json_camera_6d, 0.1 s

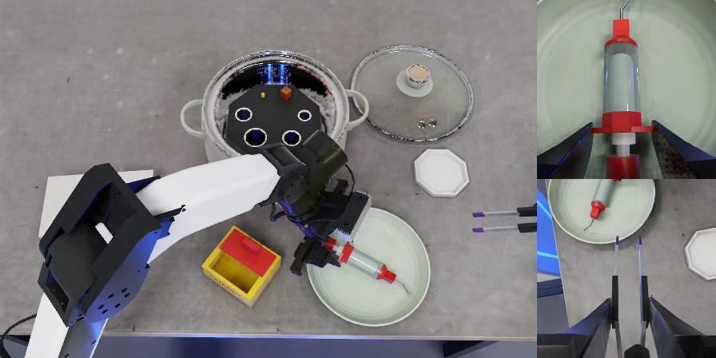R 355 50 612, -45 34 82, 23 -85 48, 28. L 118 115 768, 51 59 62, -50 80 -34, 44. Camera 754, 0 -47 -88
{"right": {"position": [0.355, 0.050, 0.612], "rotation": [-0.863, -0.402, -0.307, 0.225, -0.849, 0.479], "gripper": 0.028}, "left": {"position": [0.118, 0.115, 0.768], "rotation": [0.696, 0.139, -0.705, -0.502, 0.795, -0.339], "gripper": 0.044}}

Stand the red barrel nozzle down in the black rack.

{"right": {"position": [0.355, 0.050, 0.612], "rotation": [-0.863, -0.403, -0.306, 0.227, -0.848, 0.479], "gripper": 0.028}, "left": {"position": [0.118, 0.112, 0.759], "rotation": [0.696, 0.138, -0.704, -0.502, 0.795, -0.340], "gripper": 0.030}}
